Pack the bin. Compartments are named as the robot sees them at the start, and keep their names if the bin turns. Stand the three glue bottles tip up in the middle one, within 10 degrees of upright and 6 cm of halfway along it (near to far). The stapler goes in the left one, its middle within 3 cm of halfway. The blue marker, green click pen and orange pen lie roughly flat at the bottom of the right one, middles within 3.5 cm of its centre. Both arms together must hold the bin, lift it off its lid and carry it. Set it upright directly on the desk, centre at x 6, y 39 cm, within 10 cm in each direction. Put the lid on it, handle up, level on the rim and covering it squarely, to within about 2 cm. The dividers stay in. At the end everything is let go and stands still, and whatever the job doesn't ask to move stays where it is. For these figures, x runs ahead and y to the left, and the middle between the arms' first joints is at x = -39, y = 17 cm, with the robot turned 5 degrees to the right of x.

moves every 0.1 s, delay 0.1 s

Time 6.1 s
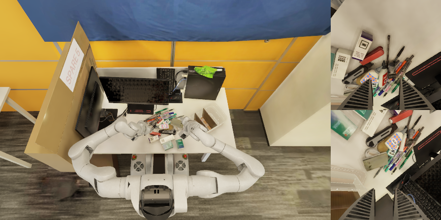C560 R537813410487578561421455541037e613767307 L476831406525586545428486568054e384752337

R495497511499486491500 L517499509500518507500
R494496512499486491500e496493523 L519502505499519506500
R494497512499486491500e496491524 L519502505499519505500e513469522
R496492515501486491500 L517498510500519505500
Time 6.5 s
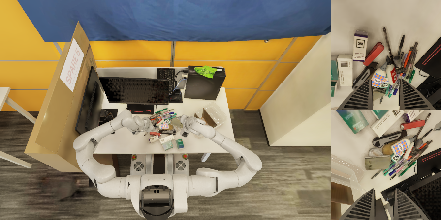C560 R535815413486582555409467525037e611766316 L483834408528589536451481585054e390746346

R495494513500486492500 L519495513501519504500
R494497511499485492500 L521499512501519503500
R493497511499485492500e494487525 L523502513501519503500e522463519
R495496508499489494500e498483519 L519505513501512501500e520476515
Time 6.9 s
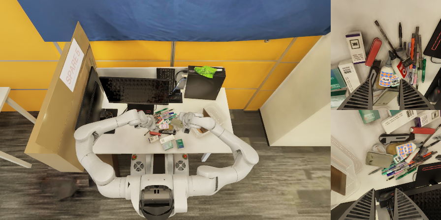C560 R533815417485585550402479506037e608764324 L490838410531592525478481596054e396734353

R498489511501493497500 L515502517503505500500
R498494507501495498500 L509509509
R497499502500496498500 L508510504500502500500
R497499502500497499500e503487505 L506510502
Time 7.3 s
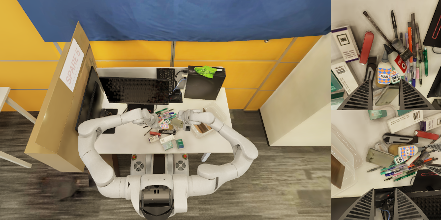C560 R532814420484586549401484496037e607760329 L495841415532592525486479597054e402730357

R499499502500497499500e505485504 L505508501
R503491508 L504507501500501500500
R501496504501499499500 L503507501
R500500502500498499500 L503506501500501500500
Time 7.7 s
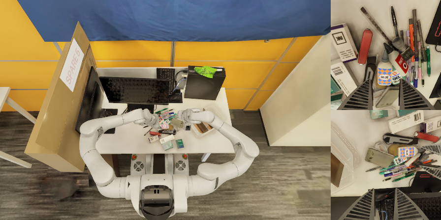C560 R532814420484586548401485493037e608757331 L496844415532591524487479597054e404731358

Re502490504 L503506500e505497503
R499500502500498499500e503488504 L503505500500501500500e505497503
R502492507 L504500503
R501494505 L502500502
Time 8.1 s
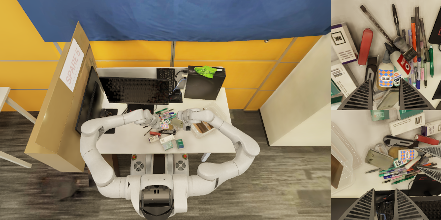C560 R531814420483587547401486490037e609755331 L497846415533592523488479597054e405731359

R501499502
hold
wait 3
L506511504
L511519506
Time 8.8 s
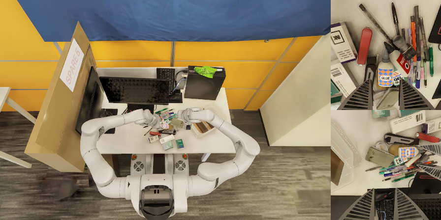C560 R531814421483586548401487490037e609754332 L498847416533591524488479597054e406731360

L513522502499501501500
L508513500
L506511500
L505513501
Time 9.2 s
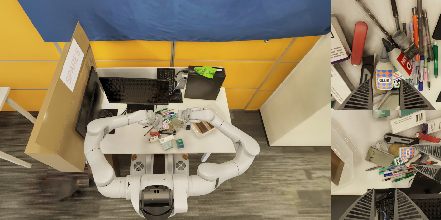C560 R532814421483586548401487490037e609754332 L501853418532592524489479597054e412734362

L505513500
L504509499
L503508499
L502508499
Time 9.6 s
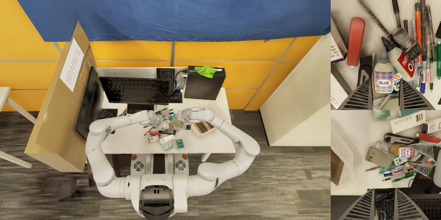C560 R531814421483586548401487490037e609754332 L503856419532592524489479597054e414736362

L502507499
L502507499
L502507499
L502507499
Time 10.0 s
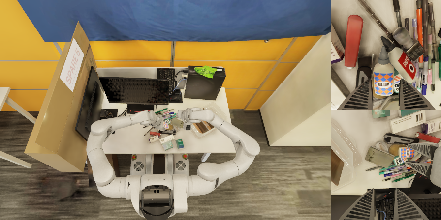C560 R531814421483586548401487490037e609754332 L504858420532592524489479597054e415737362

L502506499
L501504498
L500502497
L500502497
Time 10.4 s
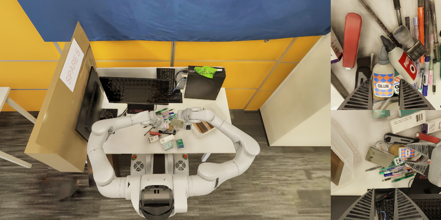C560 R531814421483586548401487490037e609754332 L504859420532592524489479597054e416738363

L500502498
L500502498
L500502498
L500502498
L499502498
L499502498
L500502498
L500502498
L499502498
L499502498
L500502498499500500495
L500502498499500500495
L499502499500499500492
L499501499500499500492
L499501498500500500492
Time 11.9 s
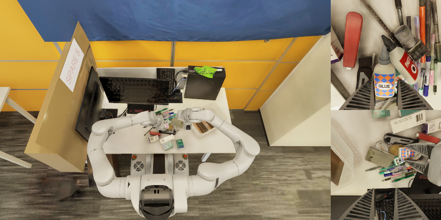C560 R531814421483586548401487490037e609754332 L504860420532592523489479597043e416738363

L500500500500500500492
L500499500500500500492
L500499500500500500495
L500499500500500500506
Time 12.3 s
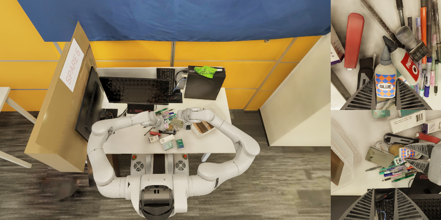C560 R531814421483586548401487490037e609754332 L504860420532592523489479597040e416738362

R497500499501499500500 L500485503499499499500
R494500498503498500500 L499470505499497499500
R492501497503497501500 L497461510500496499500
R496502497 L497476507
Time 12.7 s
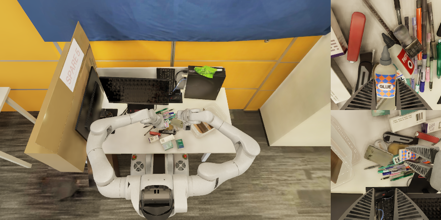C560 R530813421482585549402487487037e609754331 L504853420533592522486481597040e414736362

R495501498503498501500 L495485506498492497500
R491500498505497501500 L494487503495486494500
R489501496505497501500e505498492 L490494502493484493500
R489501496505497501500e505498492 L489500500492483493500
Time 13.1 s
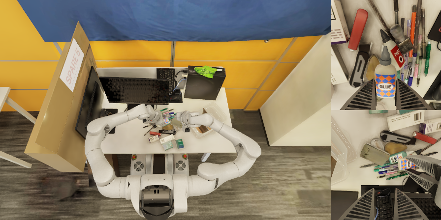C560 R527814420479582553402487482037e610755328 L503845422536591523472487595040e410734361

R490498498505497501500 L488501501493483493500
R489500497505497501500 L488502500493483494500
R489503495505496501500 L488502500492483494500
R488503494505496502500 L489502499491483493500e490505494
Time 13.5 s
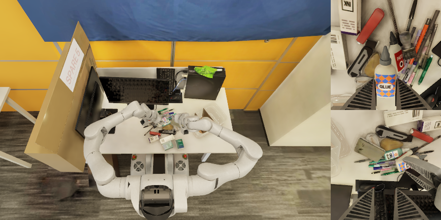C560 R522813419475577558404487476037e612755326 L500843423540589524448500586040e405740358

R489503495504497501500 L489502500491483493500e489502494
R489503495504497501500 L489496507493483494500
R488503495505496501500 L490497505493484493500
R489505493505497501500 L490500502492484493500
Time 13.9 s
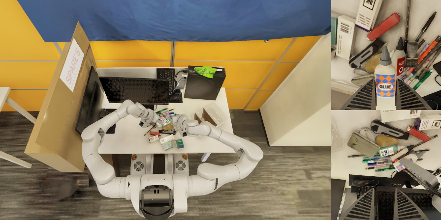C560 R518813418471572563405488469037e613756322 L497842423544587523431517570040e401742355

R489504493504497501500e500511489 L490500503492483493500
R488504493504497501500e499512490 L490499503491483493500
R487507492504496501500 L490499503491484494500e491502494
R486504493505496502500 L490499504491484494500e491501493
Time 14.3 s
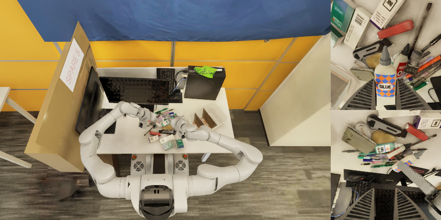C560 R513814417467567567407491464037e613759319 L494840423548585522419533549040e397745351

R489503494505497501500 L489497505491484493500
R489504493504497501500 L489497505491483493500
R487503494504497501500 L489499504491483494500
R488504494505497501500e498512491 L490499504491484494500
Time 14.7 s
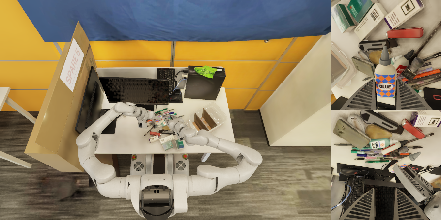C560 R509814416463561570409493459037e613762316 L491838424552583522415547524040e393746349

R487503493505497501500e497513489 L491498503490485493500
R487504492504497501500 L490498503490484493500
R486502494505497502500 L489498504490484493500
R487501495505497502500 L490499503490485493500
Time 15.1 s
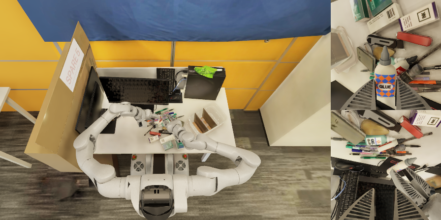C560 R504814415460555574411497454037e613766313 L488837425556580522418557498040e390748345

R487504492505497501500 L489499503489485494500
R487502494505497501500 L489499503489484494500
R486503493504497501500 L489498504489484494500
R487502494505498501500e494515490 L490499502488485494500
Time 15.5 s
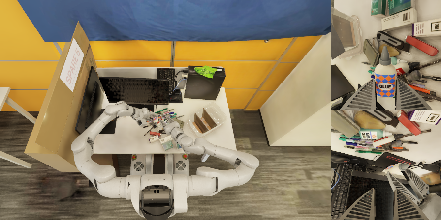C560 R500814414456548576413500450037e612769310 L485835425559577522428563472040e387749342

R487503494505498501500e494515489 L490498503489486493500
R488505493505498501500 L490498503489486493500
R493504495 L491501502493491497500
R493504496502499501500 L493501502494492498500
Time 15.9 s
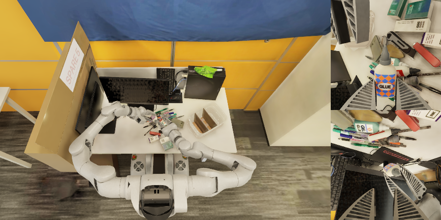C560 R495814412454541578415505447037e610773307 L483833426563575522442564450040e385750339

R492501497503498501500 L495498501492491496500
R492502496502499501500 L494499501492491496500
R496502497 L495501501496495498500
R497502498501500501500 L496501501497496498500
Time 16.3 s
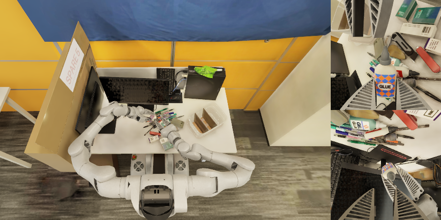C560 R492814411452538579416506446037e609775305 L481833426564574522451561438040e384750338

R497502498502499500500 L496499501495494497500
R495502497502499500500 L495499501494493497500
R495502497502499501500 L495500500494494498500
R495502497502499501500 L496500501496495498500e499506496
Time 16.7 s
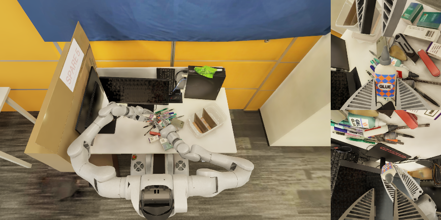C560 R491815411451535580417509445037e608777305 L480832426565572522459558430040e383750337

R498502498 L497500501498497499500e500506497
R499501498 L501504496
L501502498
hold
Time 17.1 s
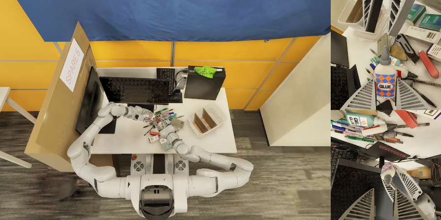C560 R490815411450534580417509445037e608777304 L479832427565572522462557427040e383752336

hold
hold
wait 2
R496508505
R492514508
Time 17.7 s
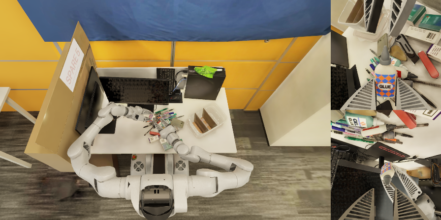C560 R490816411450534580417509445037e608778304 L479832427566572522462557427040e383752336

R490515508
R492511507499500500500
R495507505
R496504506
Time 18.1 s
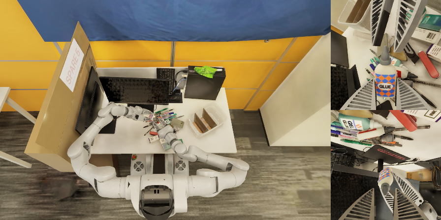C560 R487821413451534580417508445037e604782305 L479832427566572522462557427040e383752336

R496503507
R496502507
R496502506
R497502506
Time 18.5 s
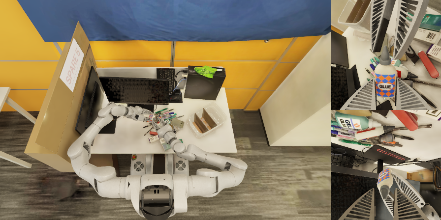C560 R486822415451535580417508445037e602783306 L479832427566572522462557427040e383752336

R497502506
R497502506
R497501505
R498500503
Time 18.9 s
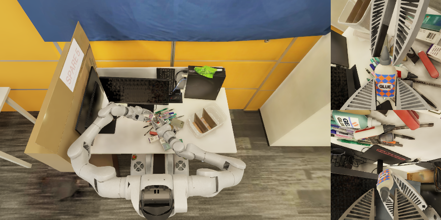C560 R485823417451535580417508445037e601785307 L479832427566572522462557427040e383752336

hold
hold
hold
hold
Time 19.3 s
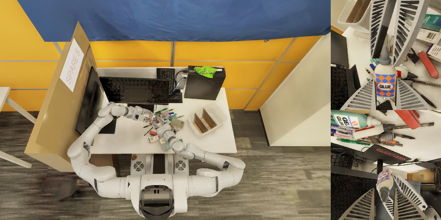C560 R484823418450535580417508445037e600785308 L479832427566572522462557427040e383752336

R500500500500500500495
R500500500500500500495
R500500500500500500492
R500500500500500500492
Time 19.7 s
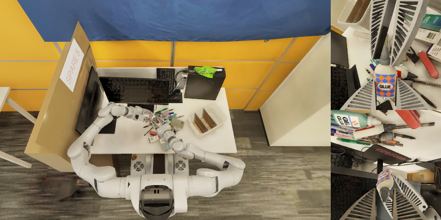C560 R484823418451535580417508445031e600785308 L479832427566572522462557427040e383752336

R500500500500500500492
R500500500500500500492
R500500500500500500492
R500500500500500500492
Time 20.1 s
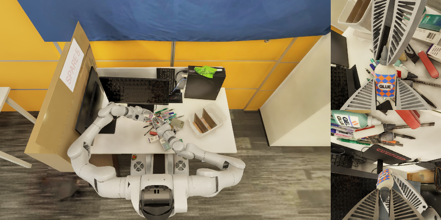C560 R484823418450535580417508445018e600785308 L479832427566572522462557427040e383752336

R500500500500500500493
R500500500500500500494
R500500500500500500495
R500500500500500500495
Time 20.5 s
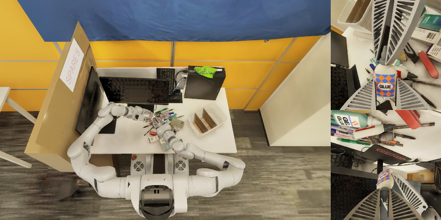C560 R484823418451535580417508445015e600785308 L479832427565572522462557427040e383752336

R500500500500500500506
hold
hold
hold
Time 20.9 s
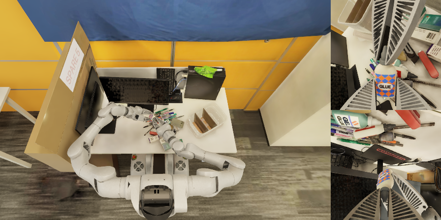C560 R484823418451535580417508445015e600785308 L479832427565572522462557427040e383752336

L500500500500500500519
L500500500500500500519
L500500500500500500512
hold
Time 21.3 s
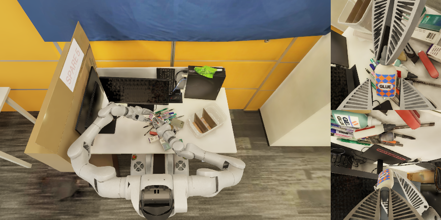C560 R484823418451535580417508445015e600785308 L479832427565572522462557427056e383752336

hold
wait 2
R505493493 L491489497501501501500
R509487487 L481478494501502501500
R512485484 L475473493502503501500
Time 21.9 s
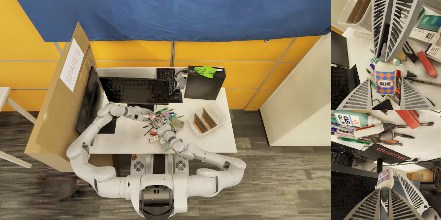C560 R485821416450534580417509444015e602783308 L477829426565572522461557428057e382751335

R509492490 L483483496
R518493499495501498500 L495495499505507504500
R529489506491501496500 L503501500509513507500
R535486515491501495500 L507504502511515507500
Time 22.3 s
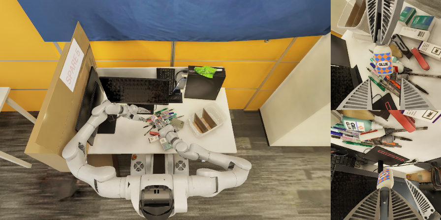C560 R491818413451540578417507444015e607778307 L472825424564574521453559434057e379747333

R534489519491501495500 L510506502511515507500
R522491515495501496500 L508503502507510504500
R522491517495501496500e502491511 L508502502506510503500
R527493518491501496500e501489515 L508507503509513506500
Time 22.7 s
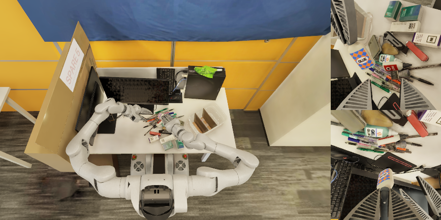C560 R502815419455552573417506444015e611768313 L474828425561577519438561451057e383747338

R520496513494501497500 L508503502506510504500
R521493514495501496500 L509502502506510504500
R527492516491501496500 L508506503509513506500
R521489516495501497500 L508503501506510504500
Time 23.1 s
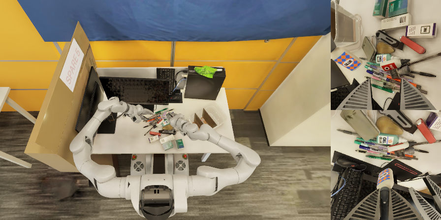C560 R511814423459563566417504444015e611764318 L476831426558580518427560468057e387747342

R521489515496501497500 L508503501506511504500
R526492513492501497500 L508507503508514506500
R521490514495501498500e493498515 L507503501505510503500
R521489513495501497500e492499516 L508502502505511503500
